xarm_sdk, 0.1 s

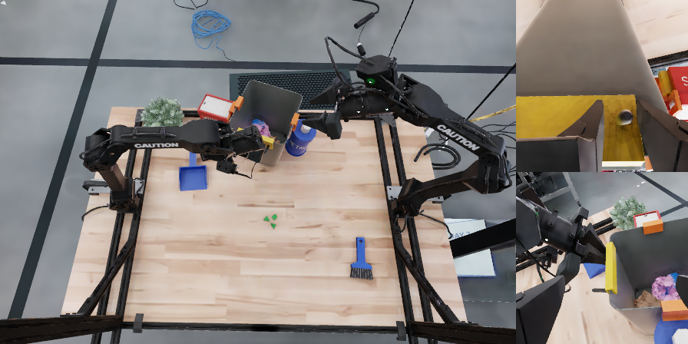R 144 -107 367, 15 86 -48, 91 -31 -26, 79. L 146 81 212, 58 -21 -79, 34 94 -1, 21. Camera -312 22 1031, 40 0 -92, 2 -100 0
right.set_servo_cartesian([144.1, -106.6, 366.9, -151.7, -56.7, 47.1])
right.set_gripper_position(843)
left.set_servo_cartesian([145.8, 81.3, 212.1, -179.5, 37.9, 160.5])
left.set_gripper_position(221)

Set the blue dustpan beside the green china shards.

right.set_servo_cartesian([144.2, -106.6, 366.7, -151.7, -56.6, 47.1])
right.set_gripper_position(847)
left.set_servo_cartesian([143.4, 82.3, 222.9, -179.3, 38.0, 160.7])
left.set_gripper_position(225)
